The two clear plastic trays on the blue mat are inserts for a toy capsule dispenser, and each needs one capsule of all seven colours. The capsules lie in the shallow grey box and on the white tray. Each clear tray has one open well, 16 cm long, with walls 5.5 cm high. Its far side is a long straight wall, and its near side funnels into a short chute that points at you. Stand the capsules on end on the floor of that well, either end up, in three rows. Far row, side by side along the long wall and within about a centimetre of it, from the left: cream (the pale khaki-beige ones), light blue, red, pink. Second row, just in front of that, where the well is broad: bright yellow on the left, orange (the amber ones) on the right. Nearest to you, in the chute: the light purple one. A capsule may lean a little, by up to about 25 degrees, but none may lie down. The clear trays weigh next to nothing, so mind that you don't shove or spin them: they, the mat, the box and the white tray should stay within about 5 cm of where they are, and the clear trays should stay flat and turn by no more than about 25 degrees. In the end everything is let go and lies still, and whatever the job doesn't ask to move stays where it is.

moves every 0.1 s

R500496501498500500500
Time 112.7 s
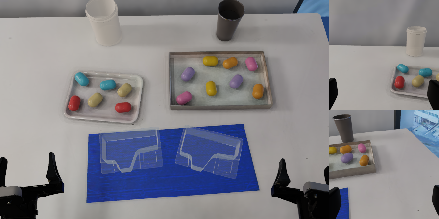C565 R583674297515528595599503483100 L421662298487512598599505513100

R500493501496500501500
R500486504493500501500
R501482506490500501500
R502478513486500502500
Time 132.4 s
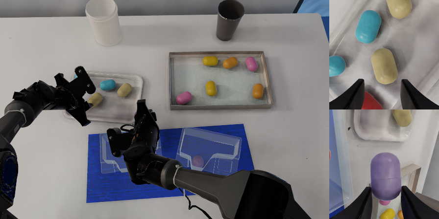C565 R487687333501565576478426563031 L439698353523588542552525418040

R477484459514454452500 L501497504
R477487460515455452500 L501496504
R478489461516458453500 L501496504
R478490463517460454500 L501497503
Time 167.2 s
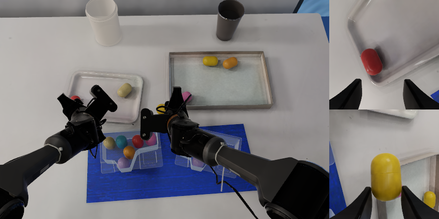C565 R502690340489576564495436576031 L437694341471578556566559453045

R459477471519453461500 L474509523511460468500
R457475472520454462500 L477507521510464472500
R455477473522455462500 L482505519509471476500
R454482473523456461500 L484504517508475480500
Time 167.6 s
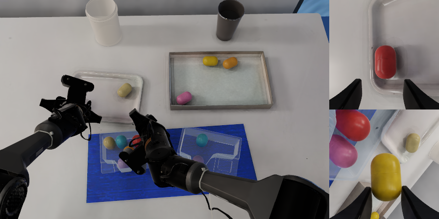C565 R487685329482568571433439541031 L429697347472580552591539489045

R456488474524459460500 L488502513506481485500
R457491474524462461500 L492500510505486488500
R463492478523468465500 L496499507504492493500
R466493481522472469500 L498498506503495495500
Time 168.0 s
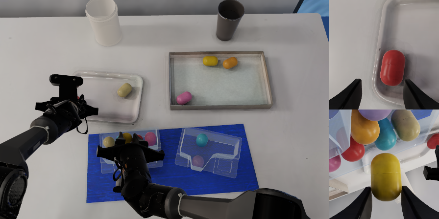C565 R472684318474559577405469492031 L426698349473581552596529504045

R472495485519478475500 L500497505502497497500
R477496488516482479500 L499496505
R484496493513488484500 L499496504
R488496496511492489500 L499496504
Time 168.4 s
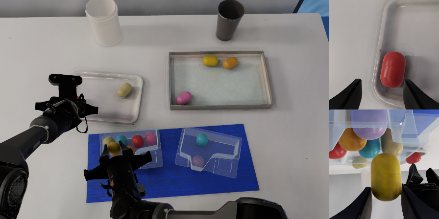C565 R465686313469553579406494468031 L426698349473581552596529505045

R494494500507496494500 L500497503
R498493502505499497500 L500498502
R500492504503500499500
R500492504503501500500
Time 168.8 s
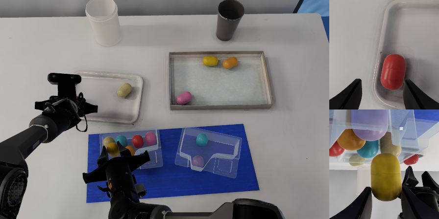C565 R464686313469552580406498465031 L426698350473581552596528506045

R500493504503501500500
R500493504
R500494503
R500496502
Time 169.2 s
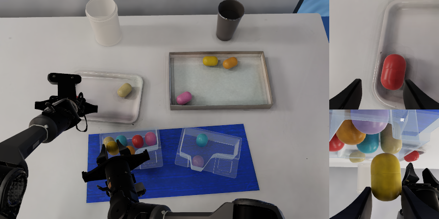C565 R464685313469550581406499465031 L426698350473581552596528506045

R500498501
hold
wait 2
R500503500499500501500
R501506501498500502500
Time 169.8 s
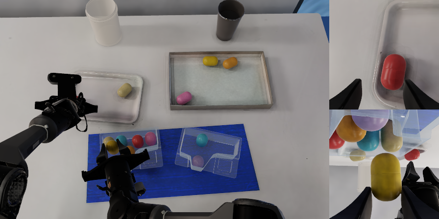C565 R464684314470550581406499466031 L426698350473581552596528506045

R501513500
R500520499
R501527498
R502530498
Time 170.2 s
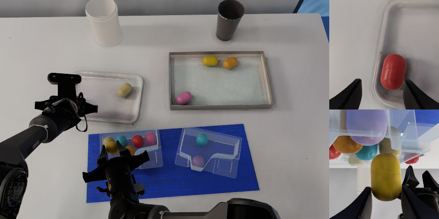C565 R463689314469550581406498465031 L426698350473581552596528506045

R502527498
R501524497
R501517497
R501513497
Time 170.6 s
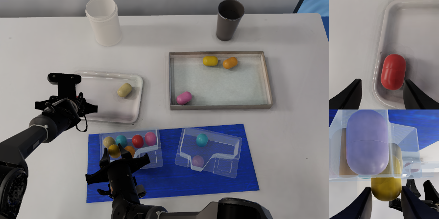C565 R463694314469550581406498466031 L426698350473581552596528506045

R502510498 L502506501
R502508498 L503511502
R502507498 L502518502
R502506498 L501523501
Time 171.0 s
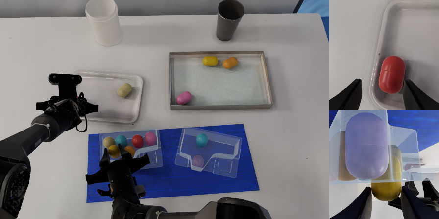C565 R463695314469550581406497465031 L426700351473580553596527508045

R502506498498500500514 L501524499
R502505498499500500508 L501524497
R502504498 L501519496
R501502499 L500515496
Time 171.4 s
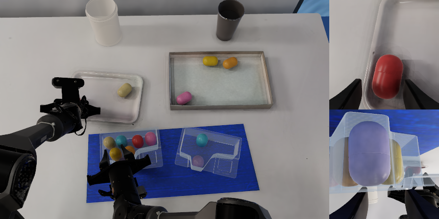C565 R464696313469550581406497466039 L426706352474580554596526507045

R501495501500501502500 L500511496
R502488503500501504500 L500508495
R508483508497507510500 L500507495
R513478512495512516500 L500507495
